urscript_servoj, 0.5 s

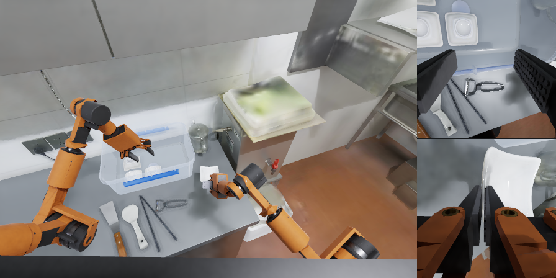R joints 128 -95 -131 -78 8 75 -50, 507 -4 95, 56 21 -80, 82 0 58, 3. L joints -118 -90 111 -102 -20 110 -46, 556 264 212, 23 -25 -94, 24 -92 31, 61. Torso joints 36. Base. Camera 53 -3 846, 69 1 -73, 1 -100 0
servoj([2.2332, -1.6494, -2.2892, -1.3616, 0.1335, 1.3154, -0.8771]) # right
rq_move(246) # right
servoj([-2.0604, -1.5749, 1.9300, -1.7886, -0.3409, 1.9117, -0.8007]) # left
rq_move(42) # left
set_torso([0.036])
set_base([0.000, 0.000, 0.0000])

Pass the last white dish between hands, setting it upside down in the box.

servoj([2.0954, -1.5341, -2.1554, -1.5618, 0.4413, 1.1506, -0.8879]) # right
rq_move(255) # right
servoj([-1.8803, -1.5370, 1.5345, -1.9106, -0.8003, 1.7990, -0.5790]) # left
rq_move(37) # left
